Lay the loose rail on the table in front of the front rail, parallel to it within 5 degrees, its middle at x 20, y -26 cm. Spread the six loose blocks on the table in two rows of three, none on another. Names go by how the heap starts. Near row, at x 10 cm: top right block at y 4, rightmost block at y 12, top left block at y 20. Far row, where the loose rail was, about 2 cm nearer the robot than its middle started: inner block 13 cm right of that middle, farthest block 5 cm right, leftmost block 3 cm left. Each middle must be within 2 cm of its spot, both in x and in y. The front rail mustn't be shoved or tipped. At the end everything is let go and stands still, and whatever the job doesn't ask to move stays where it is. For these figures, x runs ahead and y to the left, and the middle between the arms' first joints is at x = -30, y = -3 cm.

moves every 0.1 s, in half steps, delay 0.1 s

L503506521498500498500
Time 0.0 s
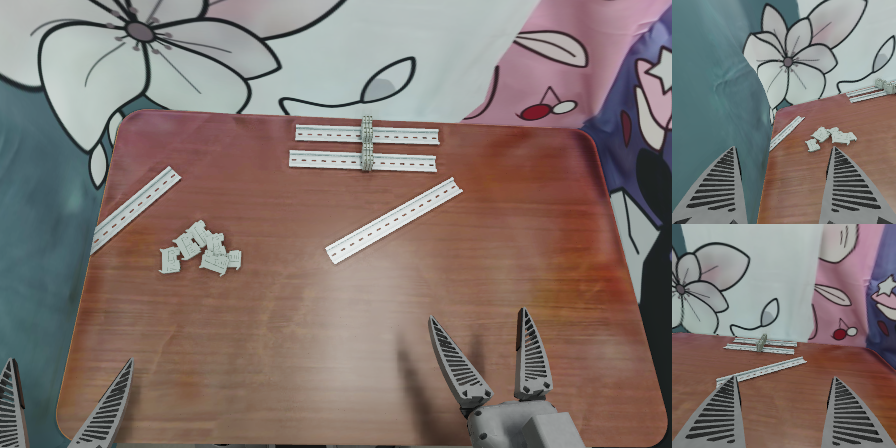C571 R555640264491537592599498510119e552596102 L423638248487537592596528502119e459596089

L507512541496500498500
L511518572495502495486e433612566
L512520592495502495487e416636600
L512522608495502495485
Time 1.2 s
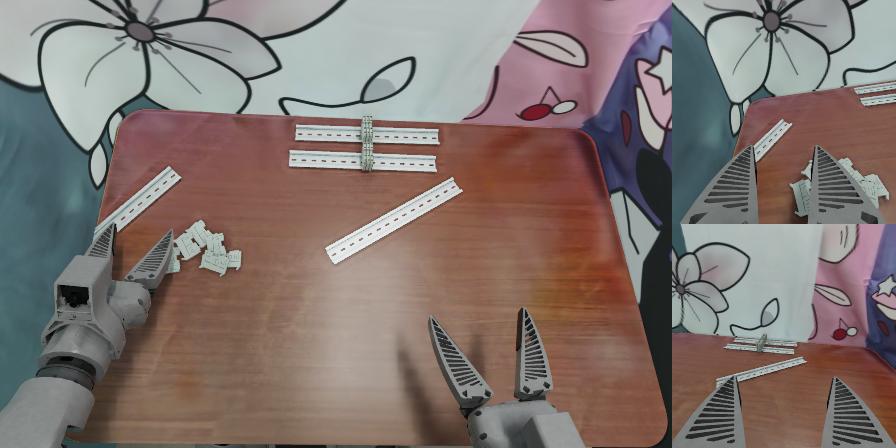C571 R555640264491537592599498510119e552596102 L428658300497556583599513495075e435638156

L492536612487502488500e497484633
L495532604487502488500
L489528597487502488500
L492522574491502491500
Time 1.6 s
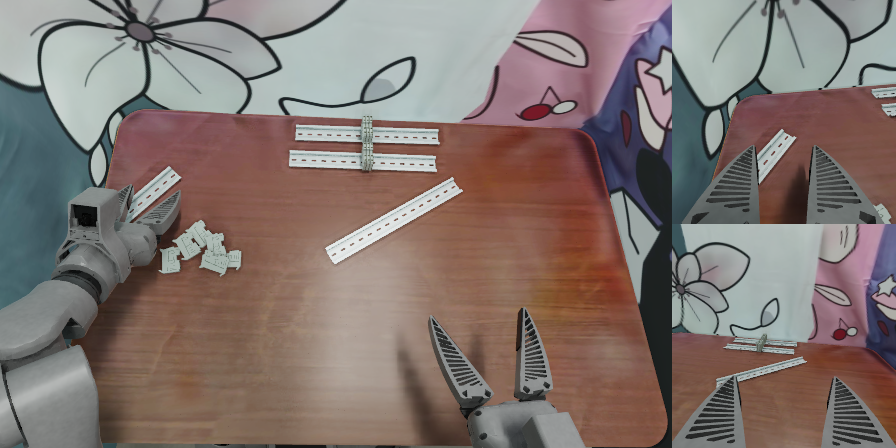C571 R555640264491537592599498510119e552596102 L426668320503564577600505493072e433635180

L493512554495502493500
L496502532
L498494514e508496515
L501494504e511500506
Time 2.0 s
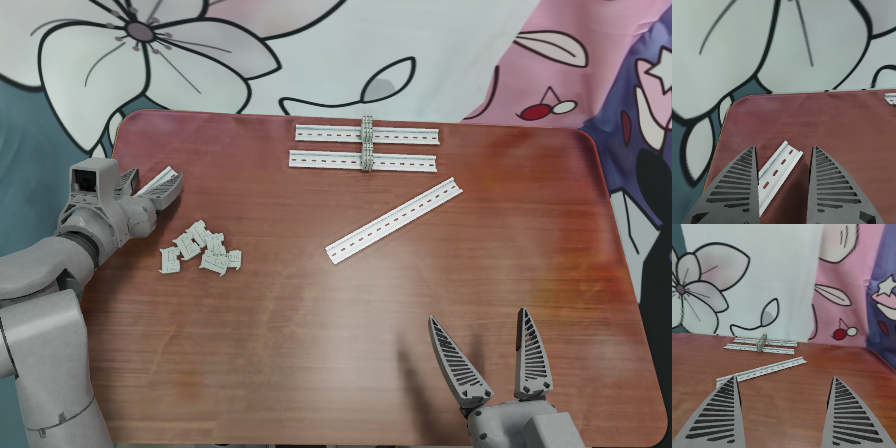C571 R555640264491537592599498510119e552596102 L425671328506567574600501492072e430632190

L505496505
L501496504
L500496502
hold
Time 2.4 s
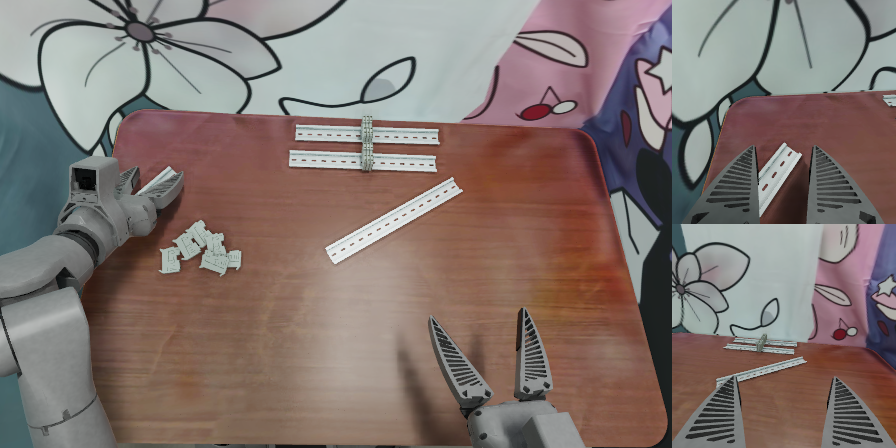C571 R555640264491537592599498510119e552596102 L425671329506567574600500491072e432632191

hold
L498504502498500502500
L498508504
L499516504496500501500
L500520502494500501500
L498520502
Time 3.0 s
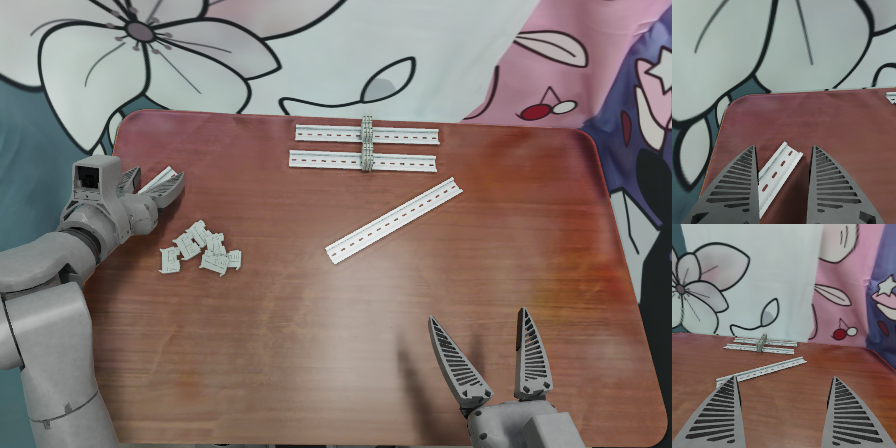C571 R555640264491537592599498510119e552596102 L425673329506568573600501491072e431631192

L496520501
L496518501e516502500
L502518500e518504498
L508514499
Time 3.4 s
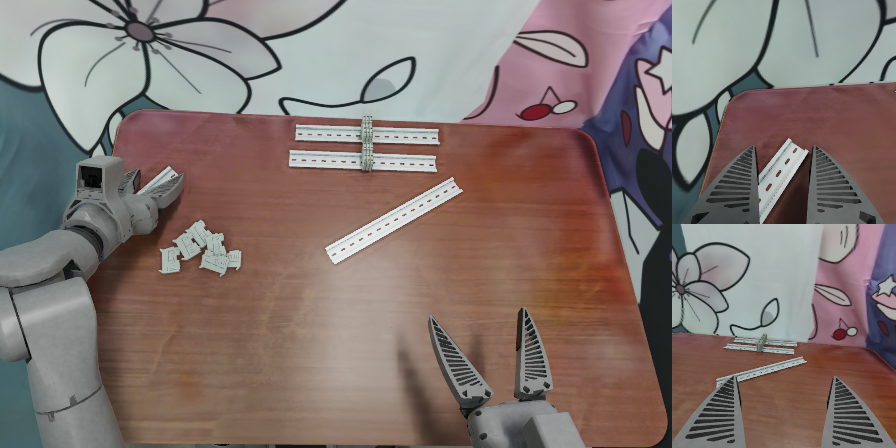C571 R555640264491537592599498510119e552596102 L424676330505569572600502492072e432631193

L504510497
L501508496498500500480
L500506498498500500480
L500504498500500500492
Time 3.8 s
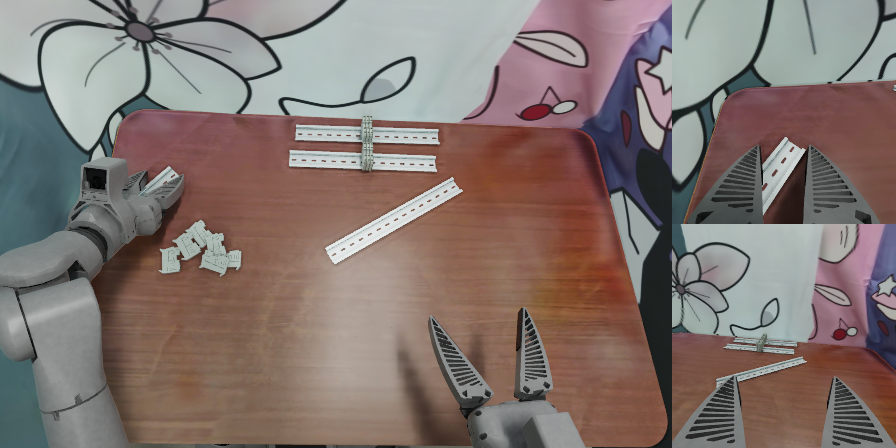C571 R555640264491537592599498510119e552596102 L425677330506569572600501491055e434631192

L498504498
L498504498
hold
L500502498498500500488
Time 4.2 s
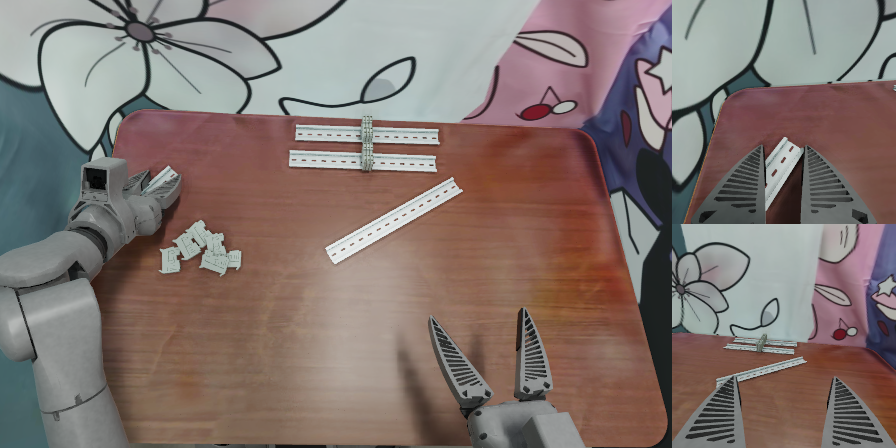C571 R555640264491537592599498510119e552596102 L425677330506569572600501491051e434631192

L500502498498500500488
L500504498500500500492
L500504498
L500504498
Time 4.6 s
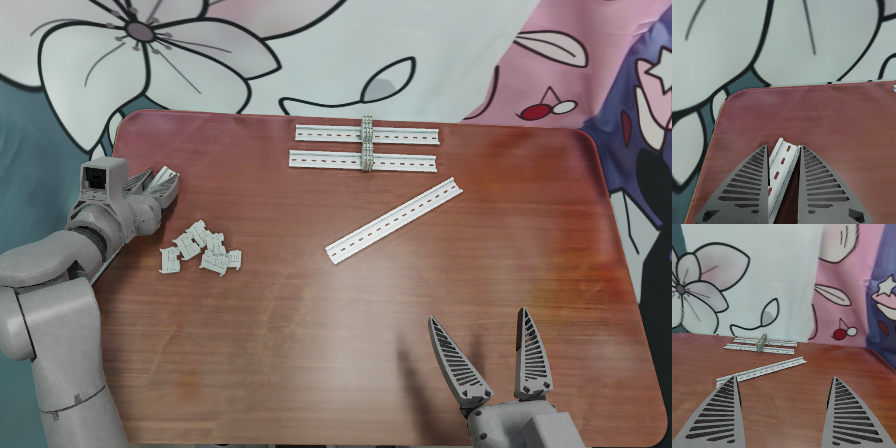C571 R555640264491537592599498510119e552596102 L425677330506569572600501491040e433631192

L500504498
L500504498498500500460
L500504498498500500460
L500504498498500500461
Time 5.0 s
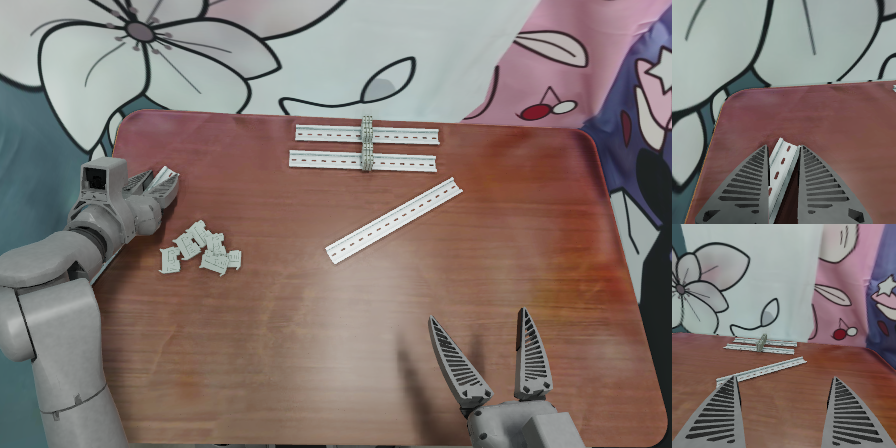C571 R555640264491537592599498510119e552596102 L425677330506569572600502491040e433631192

L501504496498500500461
L501504496500500500461
L501504496
L500504498
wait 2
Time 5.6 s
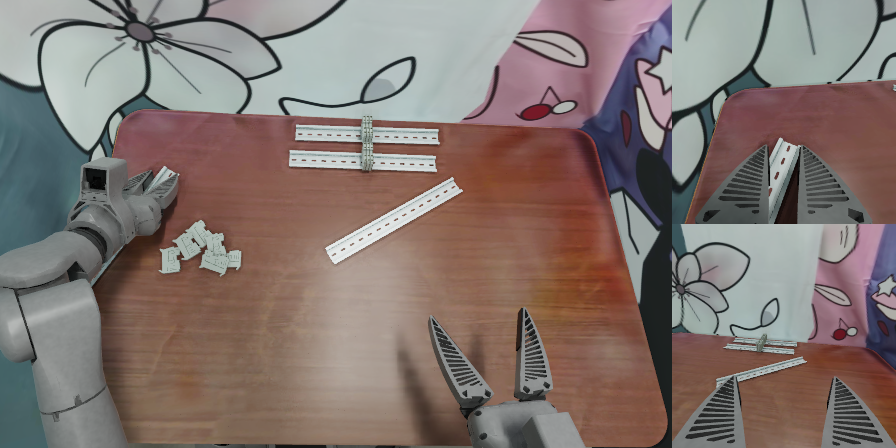C571 R555640264491537592599498510119e552596102 L425677330506569572600502491039e434631192

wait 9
L522498499
L544492500
L563472498
L561452500502498498464
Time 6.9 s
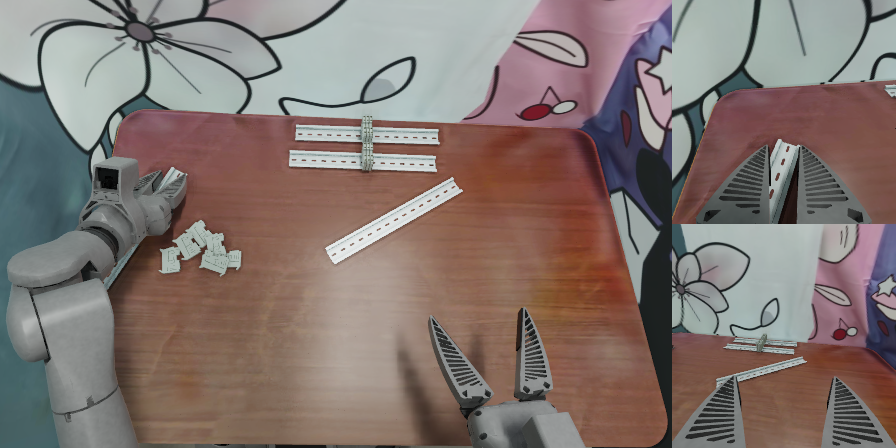C571 R555640264491537592599498510119e552596102 L431676330506569572600502490037e436631192

L544448504506498499464
L530450504506500499465
L512472502
L504488502
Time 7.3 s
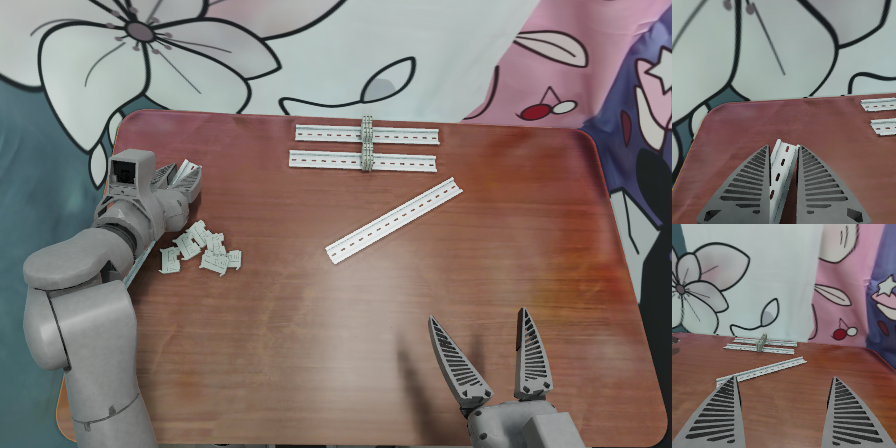C571 R555640264491537592599498510119e552596102 L438668330506568573600501491036e440631194

L500494502
L500494502
L500494502
L500496502
hold
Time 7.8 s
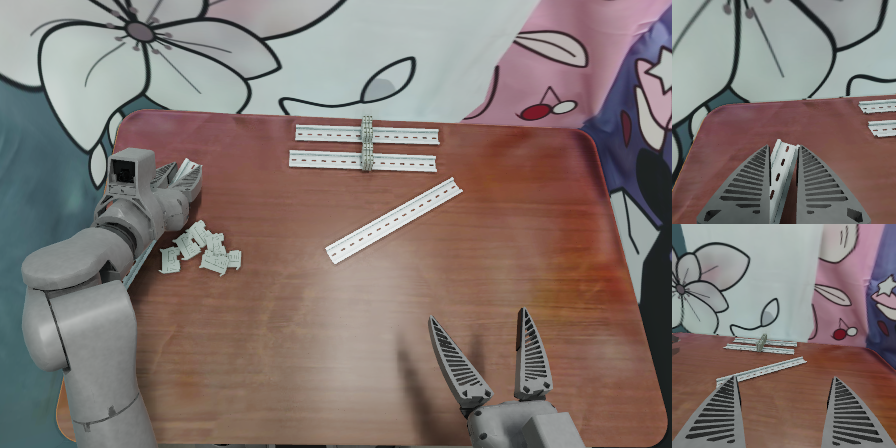C571 R555640264491537592599498510119e552596102 L439667330506567574600501491036e440631194

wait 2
L523494497502502500490
L543488492502506500490
L573486483500510500490
L589484479498512502490
